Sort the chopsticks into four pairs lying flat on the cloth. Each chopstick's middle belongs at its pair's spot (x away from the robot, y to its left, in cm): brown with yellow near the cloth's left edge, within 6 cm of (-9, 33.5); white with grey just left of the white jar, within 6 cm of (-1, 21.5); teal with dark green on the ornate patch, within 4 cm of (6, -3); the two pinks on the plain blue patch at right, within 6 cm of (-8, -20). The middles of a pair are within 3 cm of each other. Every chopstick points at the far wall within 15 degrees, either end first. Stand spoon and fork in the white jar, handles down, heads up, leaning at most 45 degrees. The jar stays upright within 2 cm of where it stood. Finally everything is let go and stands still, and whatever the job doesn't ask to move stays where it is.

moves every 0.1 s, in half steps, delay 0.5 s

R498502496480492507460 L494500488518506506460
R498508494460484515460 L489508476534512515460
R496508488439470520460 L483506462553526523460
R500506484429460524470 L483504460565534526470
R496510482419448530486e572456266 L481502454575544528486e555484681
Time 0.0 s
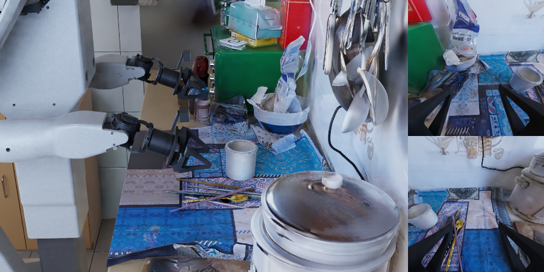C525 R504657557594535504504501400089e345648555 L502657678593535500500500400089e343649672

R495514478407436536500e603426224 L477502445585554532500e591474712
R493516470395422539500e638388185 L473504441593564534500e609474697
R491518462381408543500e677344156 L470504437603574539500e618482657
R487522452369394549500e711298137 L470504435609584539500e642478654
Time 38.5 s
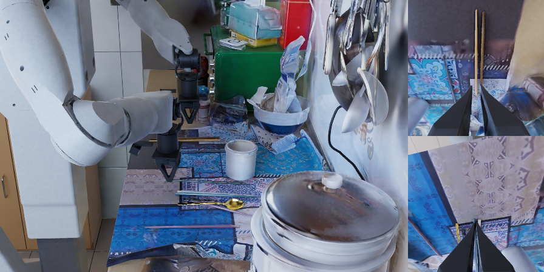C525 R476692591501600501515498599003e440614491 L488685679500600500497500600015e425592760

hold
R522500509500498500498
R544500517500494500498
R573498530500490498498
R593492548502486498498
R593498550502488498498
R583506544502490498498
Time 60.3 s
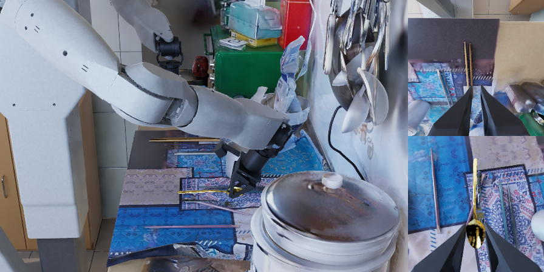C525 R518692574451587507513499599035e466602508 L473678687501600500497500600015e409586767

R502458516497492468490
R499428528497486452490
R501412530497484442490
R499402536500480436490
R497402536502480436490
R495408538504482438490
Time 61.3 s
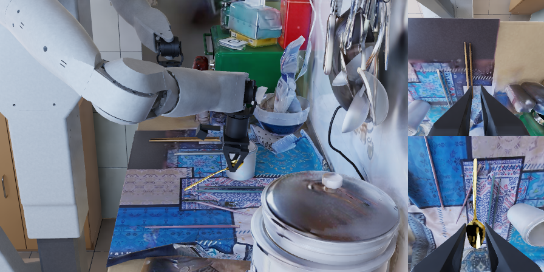C525 R519671582503600499498501600035e459595493 L473678687501600500497500600015e409586767

R489424552514482440490
R484436562513480442490e474528493
R486442568515480442490e480536503
R482468582517482448490
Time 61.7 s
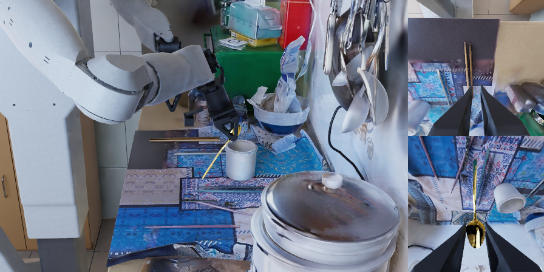C525 R520652590548588507485500599035e453592487 L473678687501600500497500600015e409586767

R482490592517484452490
R486522588515484464490
R490548574511488476490
R501576538504494488490e479568535
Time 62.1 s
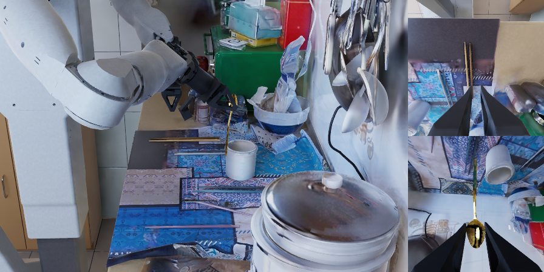C525 R520636601580557522473501596035e450595485 L473678687501600500497500600015e409586767

R503592520e467566527
R498600506504500494490e461560521
R490600500504500490490
R482580506506498486490
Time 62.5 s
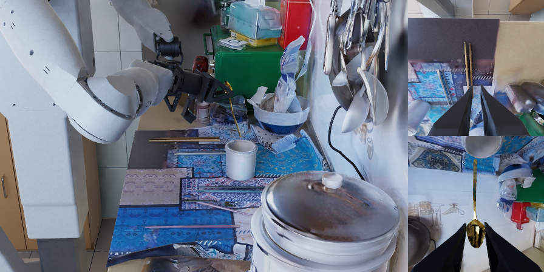C525 R518637616589530534464500593035e448605491 L473678687501600500497500600015e409586767

R484562508508498482490
R490544508504498488490
R494534508
R496518508
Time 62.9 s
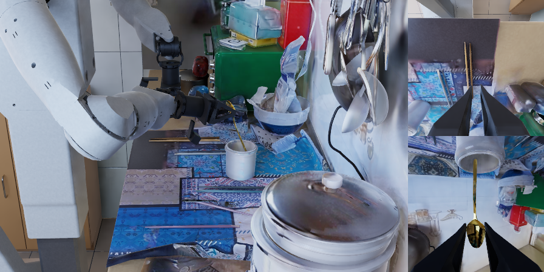C525 R519655616591523534465501594035e444614495 L473678687501600500497500600015e409586767

R498508510
R498504510
R498502508
R498500508
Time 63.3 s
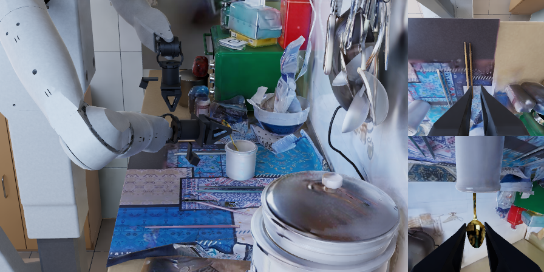C525 R517665615592516535465501594035e441619497 L473678687501600500497500600015e409586767

R498498508
R498500508502498500525
R498500506502498500525
R498500504500500500522
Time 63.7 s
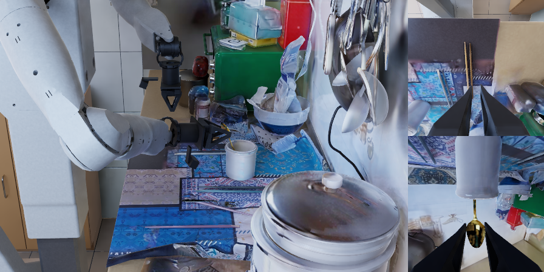C525 R517666616592515535464501593035e441620498 L473678687501600500497500600015e409586767

R500500500500500500505
hold
hold
hold
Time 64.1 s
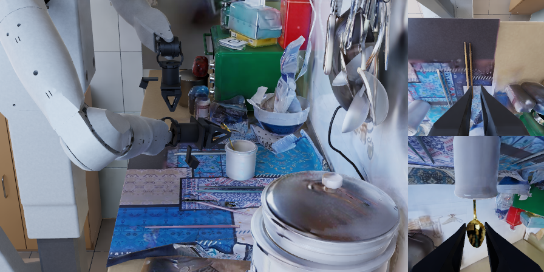C525 R517666617592515536463500593054e441620498 L473678687501600500497500600015e409586767

R486484494494500514500
R470468487489500526500
R459450479487502538500
R467448463483506544500
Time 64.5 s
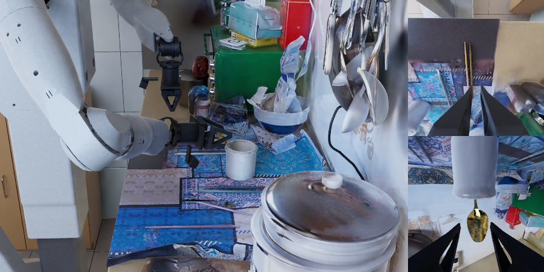C525 R517666617592514536463500593057e441619497 L473678687501600500497500600015e409586767

R477470459481508548469e497474474
R487490460483510548469e498486488
R493520456483516550482
R489538460485514554500
R501530460487516552500
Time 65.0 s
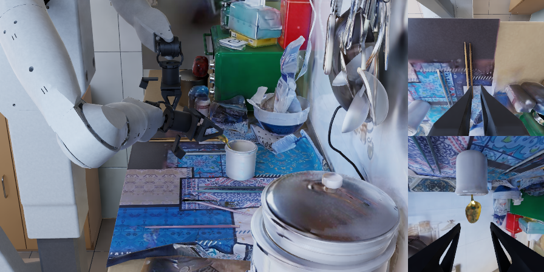C525 R509661614585543532465500594057e441616494 L473678687501600500497500600015e409586767

R515522456487518548500
R513524462489516550500
R505530464491516552500
R507530460493516552500
